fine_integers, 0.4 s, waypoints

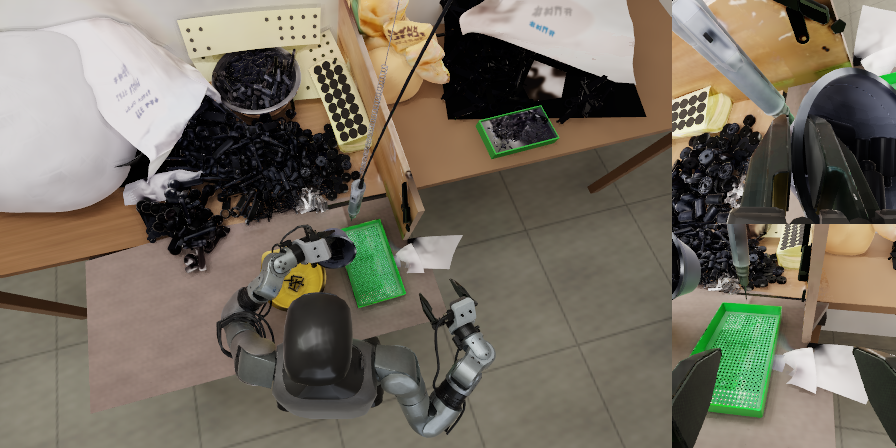R 173 -273 194, 87 40 -29, 41 -91 -3, 82. L 310 -10 205, 54 -76 -36, -80 -34 -49, 9. Camera 18 -8 1108, 34 -1 -94, 1 -100 1
17268,-27288,19426,-22780,-4565,-16857,8180,30963,-1037,20488,17682,-16477,16271,864

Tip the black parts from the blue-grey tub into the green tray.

17266,-27287,19427,-22780,-4564,-16855,8180,31625,-7847,18268,16464,-19272,16792,0
